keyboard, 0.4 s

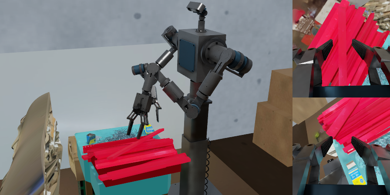R 36 766 1698, 9 72 -69, -96 23 12, 56. L -65 739 1461, -28 90 -34, -77 0 63, 58. Camera 908, 0 34 94, 100 0 0

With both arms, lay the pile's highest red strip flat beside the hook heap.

R> d5 r1 s29 i1 e14 l6 L> z2
